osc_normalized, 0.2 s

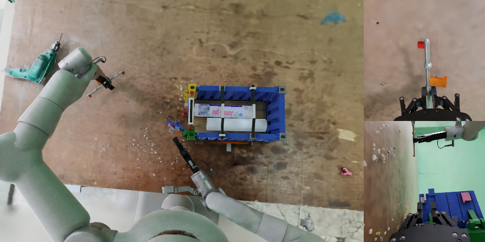R 312 61 69, 74 68 0, 0 0 100, 16. L 504 365 42, 5 -12 -99, 68 73 -5, 9. Camera 265 32 1150, 12 2 -99, 16 -99 0

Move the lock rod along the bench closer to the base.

[0.000, 0.000, 0.000, 0.000, 0.000, 0.000, 0.55, 0.023, -0.059, -0.003, -0.007, -0.009, -0.034, 1.00]
